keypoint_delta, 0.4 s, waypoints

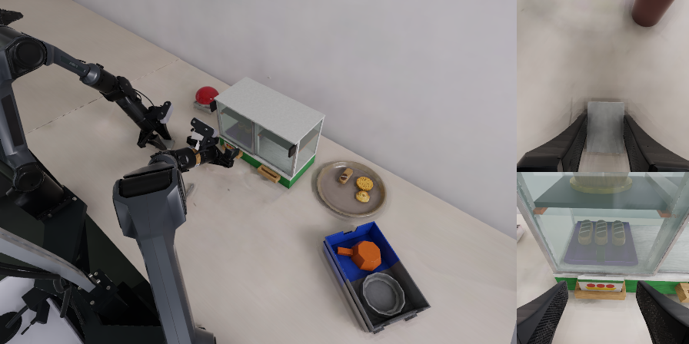R -99 621 598, 55 45 71, 79 -1 -61, 74. L -316 685 678, 38 92 -5, -15 1 -99, 39. Camera 698, 0 78 63, 100 0 0

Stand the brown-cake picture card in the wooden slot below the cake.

R547398452484447523502439535 L521443479525489505504497495
